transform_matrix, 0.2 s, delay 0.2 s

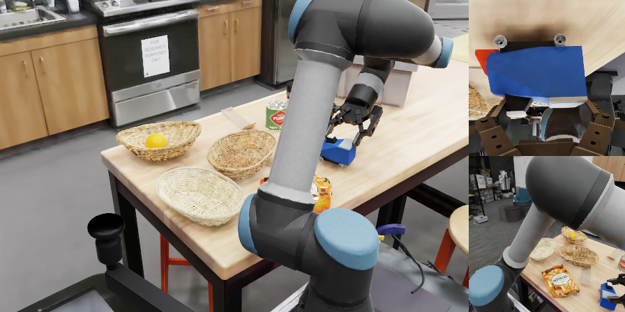R 255 -373 84, -13 82 -55, -99 -15 1, 69. Camera -331 629 701, 60 -61 -51, -71 -70 0
matrix: 0.081 -0.988 -0.131 0.255 -0.547 -0.154 0.823 -0.373 -0.833 0.005 -0.553 0.084; gripper: 0.069

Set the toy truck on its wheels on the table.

matrix: 0.078 -0.986 -0.145 0.256 -0.489 -0.164 0.856 -0.378 -0.869 0.004 -0.496 0.074; gripper: 0.085
